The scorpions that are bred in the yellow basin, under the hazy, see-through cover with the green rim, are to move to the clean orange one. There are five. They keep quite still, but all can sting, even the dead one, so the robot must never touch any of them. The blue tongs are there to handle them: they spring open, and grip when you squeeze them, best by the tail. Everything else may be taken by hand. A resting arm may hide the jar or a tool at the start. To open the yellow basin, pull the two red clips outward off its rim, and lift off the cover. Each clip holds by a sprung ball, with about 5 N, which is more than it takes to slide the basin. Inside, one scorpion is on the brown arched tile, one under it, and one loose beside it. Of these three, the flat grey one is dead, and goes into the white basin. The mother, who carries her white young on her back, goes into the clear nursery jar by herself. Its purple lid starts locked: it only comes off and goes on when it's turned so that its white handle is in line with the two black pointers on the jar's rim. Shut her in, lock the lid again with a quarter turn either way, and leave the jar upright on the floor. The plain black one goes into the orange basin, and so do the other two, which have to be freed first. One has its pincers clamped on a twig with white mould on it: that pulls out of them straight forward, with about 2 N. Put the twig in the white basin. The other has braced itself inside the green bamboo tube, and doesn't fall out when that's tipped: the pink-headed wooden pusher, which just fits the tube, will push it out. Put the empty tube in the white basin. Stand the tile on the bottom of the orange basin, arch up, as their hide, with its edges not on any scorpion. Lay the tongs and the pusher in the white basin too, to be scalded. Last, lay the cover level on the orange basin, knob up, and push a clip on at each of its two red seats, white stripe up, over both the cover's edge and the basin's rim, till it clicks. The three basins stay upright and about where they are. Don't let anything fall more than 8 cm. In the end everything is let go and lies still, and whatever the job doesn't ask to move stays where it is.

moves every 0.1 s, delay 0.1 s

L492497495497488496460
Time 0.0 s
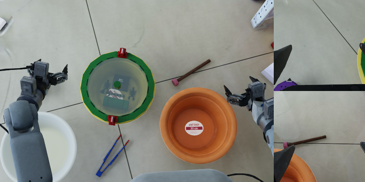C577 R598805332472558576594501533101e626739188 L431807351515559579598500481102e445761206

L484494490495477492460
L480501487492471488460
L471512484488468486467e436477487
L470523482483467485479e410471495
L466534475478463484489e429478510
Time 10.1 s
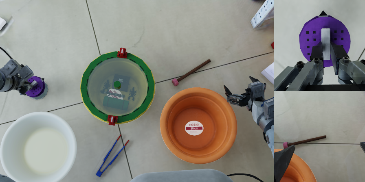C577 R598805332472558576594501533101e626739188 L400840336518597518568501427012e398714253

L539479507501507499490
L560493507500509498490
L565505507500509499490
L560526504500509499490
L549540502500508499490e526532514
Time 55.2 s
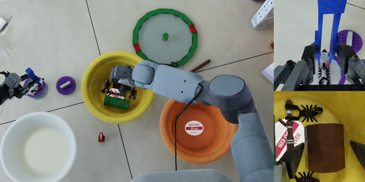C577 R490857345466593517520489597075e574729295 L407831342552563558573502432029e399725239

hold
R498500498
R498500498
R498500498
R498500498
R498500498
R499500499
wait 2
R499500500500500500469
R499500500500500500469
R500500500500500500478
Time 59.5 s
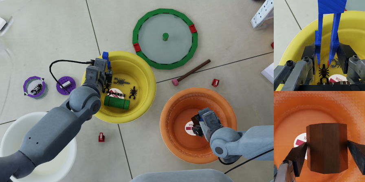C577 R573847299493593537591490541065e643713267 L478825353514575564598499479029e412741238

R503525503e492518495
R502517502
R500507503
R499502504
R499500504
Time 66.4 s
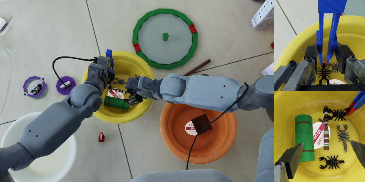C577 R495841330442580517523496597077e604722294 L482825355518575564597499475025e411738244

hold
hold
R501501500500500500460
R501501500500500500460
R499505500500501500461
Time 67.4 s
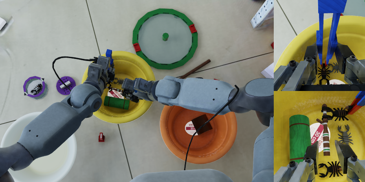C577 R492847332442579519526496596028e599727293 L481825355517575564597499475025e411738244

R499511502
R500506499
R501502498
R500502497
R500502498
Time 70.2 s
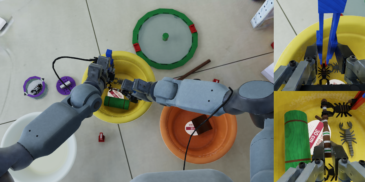C577 R491852332443580519528496596011e595730292 L482825355518575564597499475025e411738244

R500500500500500500489
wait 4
R499500498 L500500503
R499501495 L500500505
R498501493 L501501506
R498501491 L503500506
R498502489 L503499507
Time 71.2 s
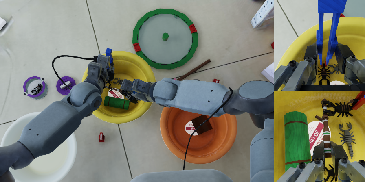C577 R491851332443580520528496596011e595730292 L481825357517575564597499475025e411738245

R499502490 L503499507
R501501495 L502501503
R501501498 L502501501
hold
hold
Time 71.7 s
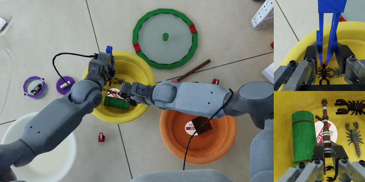C577 R490851329443580519528496596011e595730291 L482825359517574565597499475025e412738246

hold
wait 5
R501502504499499499490
R502504508498498498490
R502504513498497497490
R502503516498498497490
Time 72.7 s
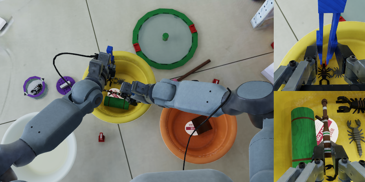C577 R490853330444581516525498597011e594730292 L482825359517575564597499475025e412738246

R502506512
R501510506
R501512501e495511493
R500512499e496512492
R499506501
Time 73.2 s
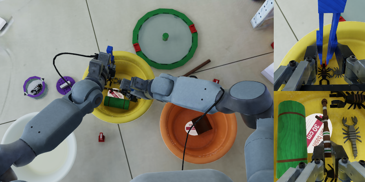C577 R491858333446583514523499597011e589732292 L482825359517575564597499475025e412738246

R499501502
hold
hold
R500499502501500500514
R499499502501500500513
R499499501500500500511
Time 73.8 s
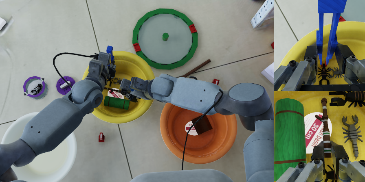C577 R491859333446583515524498597016e589733291 L482825359517575564597499475025e412738246

hold
R499487500
R498474500
R507456498498504501500
R517445494495507502500e549480497
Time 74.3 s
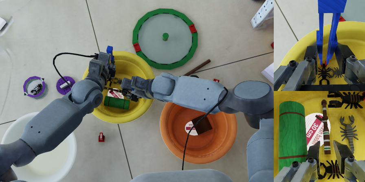C577 R492855333447584515524498597023e592731292 L482825359517575564597499475025e412738246

R528445490490515502500e555482488
R532447490485523502500
R537452493484525502500
R542456498484527501500
R547465501484529500500
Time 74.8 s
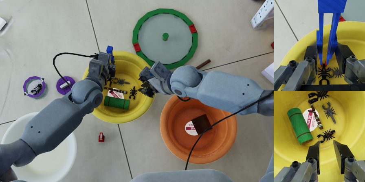C577 R513830331453587513559520578023e619721286 L482825359517574564597499475025e412738246

R548469505484530501500e533480483
R550477511485531500500e527478488
R554483518486531498500
R552492521487532498500
R554499526488533498500
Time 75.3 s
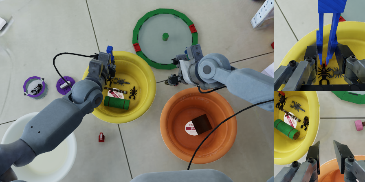C577 R539819335462592510590534525023e634714278 L482825359517574564597499475025e412738246

R554510528487533498500e503492501
R554516531488534497500e497496506
R552523536489534495500
R547528535489534496500
R543535535490534496500
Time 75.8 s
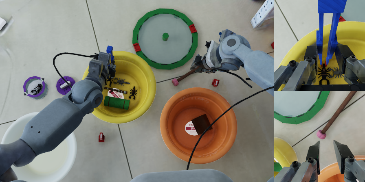C577 R564826350473596509588528461023e633715278 L482825359517574564597499475025e412738246

R542541535491535496500
R529541526492532496500e462535507
R523539519493530496500e460537504
R508523508496518499500
R505507502499506500500
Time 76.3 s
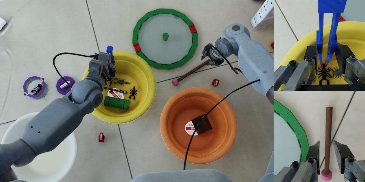C577 R577844363483598507558516420023e617727283 L482825359517574564597499475025e412738246

R503499502
R500499502
R499499502
R499498502
R498498502
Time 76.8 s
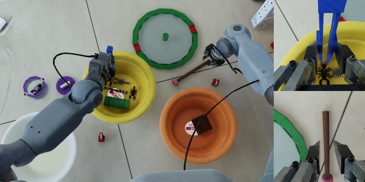C577 R579846364484598507553514417023e616728283 L482825359517574564597499475025e412738246

R498498502
R498498502
R498498502
R498499501
R498499501
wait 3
L500490500
L500480499499501501490
L516467491499508501490
L532460484499514501490
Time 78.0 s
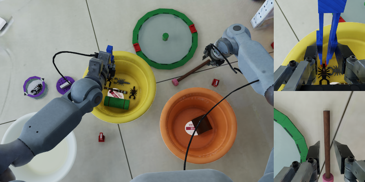C577 R579846364484598507553515417023e616728283 L483821357518576563596499473025e411737247

L547462475499515501490
L552468471499514501490
L556474467499514500490e501491518
L557476467499514500490e504490522
L557479467500514500490
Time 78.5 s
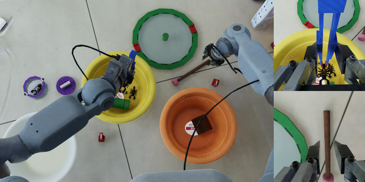C577 R579846364484598507553515417023e616728283 L505805345530578555587501451025e410733252

L558482466500514500490
L557486465500514500490
L557487467500513500490e519498526
L556493467500513500490e521496529
L556496467501514499490
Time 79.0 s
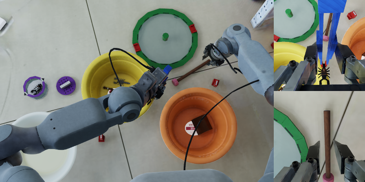C577 R579846364484598507553515417023e616728283 L534798329542579546573501432025e418733262

L555505466501514499490
L554512467500515500490
L548526470500514500490e530496526
L542536475501513499490e529493526
L527553483502512500490
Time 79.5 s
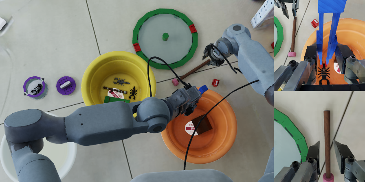C577 R579846364484598507553515417023e616728283 L563803314555576534553500415025e432735273

L517562489501510500490
L504561495500506502490
L498553498500503502490
L497537499
L496526499
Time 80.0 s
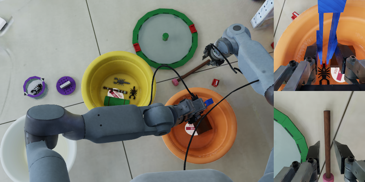C577 R579846364484598507553515417023e616728283 L570828310559575528541502409025e442737277

L499512499
L500504498
L501501498
L501501498
L500501498
L500501498
L500501498
L500501498
L500501498
L500501498
hold
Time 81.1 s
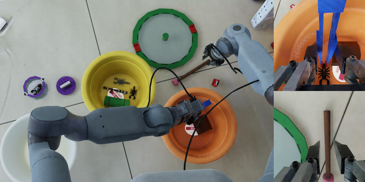C577 R579845364484598507553515417023e616728283 L570833310559576528541502409025e444739276

hold
hold
hold
L500500500500500500509
hold
hold
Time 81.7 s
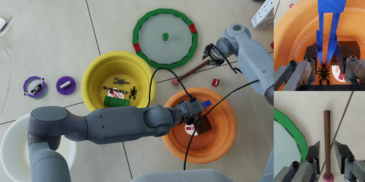C577 R579845364484598507553515417023e616728283 L570833310559576528541501409025e444739276

hold
L500500500500500500509
hold
hold
hold
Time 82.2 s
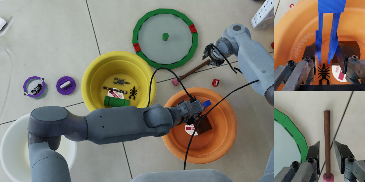C577 R579845364484598507553515417023e616728283 L570833310559576528541501409027e444739276

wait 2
L500483500500500500509
L500467500
L495445504501503499500
L488435506501506500500
L471440513501510501500
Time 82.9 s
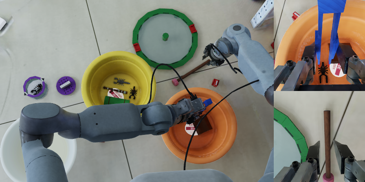C577 R579845364484598507553515417023e616728283 L567819309559577526539501408029e437732278

L459448516501512501500
L442468524502511503500
L439479522501512502500e460444503
L435493523501512502500e465452497
L433500528502511503500
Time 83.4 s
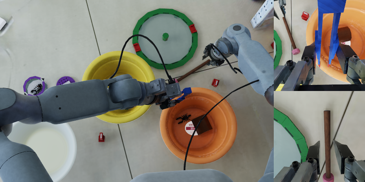C577 R579845364484598507553515417023e616728283 L546801315562577514520501402029e419710282

L432510526501510503500
L433514527501510502500
L434522526501510502500
L435527527501510502500e495506493
L439536525500510502500e503517497
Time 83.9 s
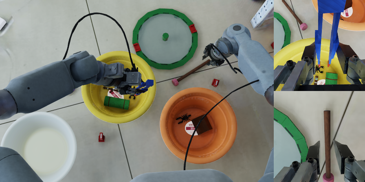C577 R579845364484598507553515417023e616728283 L511807325562579499494504400029e409699278

L444542524500509501500
L462544517500507501500
L475542512500505501500
L489526505500503501500
L493510504
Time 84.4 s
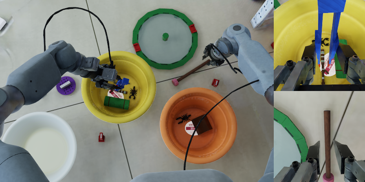C577 R579845364484598507553515417023e616728283 L492825332561579490478504402029e415708280

L498500503
L500499502
L500499502
L500499502
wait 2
L503510502
L506521503500498499500
L504524499
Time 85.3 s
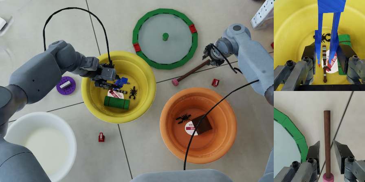C577 R579845364484598507553515417023e616728283 L491828334560579490479504402029e417709281

L499521497
L499510500
L500504499
hold
L500501498
